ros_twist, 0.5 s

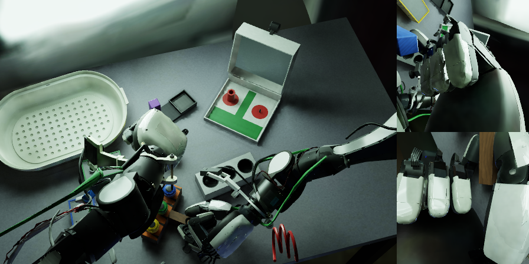R 316 67 23, 39 41 -82, 72 -69 0, 17, tips 42 94 67, 45 51 72, 24 75 5, 38 73 -10, 51 70 -25. L 398 120 182, 0 -1 -100, 73 -69 1, 21, tips 35 -92 74, 37 -45 76, 22 -73 12, 37 -72 -1, 51 -71 -14. Camera -18 164 1008, 46 -17 -87, -35 -94 0

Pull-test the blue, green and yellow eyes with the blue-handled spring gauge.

right_twist: {linear: {x: 0.000, y: 0.000, z: 0.000}, angular: {x: 0.00, y: 0.00, z: 0.00}}
right_gripper: {position: 0.000}
right_thumb: {thumb_x: 0.000, thumb_y: 0.000, thumb_z: 0.000}
right_index: {index_x: 0.000, index_y: 0.000, index_z: 0.000}
right_middle: {middle_x: 0.000, middle_y: 0.000, middle_z: 0.000}
right_ring: {ring_x: 0.000, ring_y: 0.000, ring_z: 0.000}
right_little: {little_x: 0.000, little_y: 0.000, little_z: 0.000}
left_twist: {linear: {x: 0.013, y: -0.020, z: -0.030}, angular: {x: 0.00, y: 0.00, z: 0.01}}
left_gripper: {position: 0.002}
left_thumb: {thumb_x: 0.000, thumb_y: 0.000, thumb_z: 0.000}
left_index: {index_x: 0.000, index_y: 0.000, index_z: 0.000}
left_middle: {middle_x: 0.000, middle_y: 0.000, middle_z: 0.000}
left_ring: {ring_x: 0.000, ring_y: 0.000, ring_z: 0.000}
left_little: {little_x: 0.000, little_y: 0.000, little_z: 0.000}
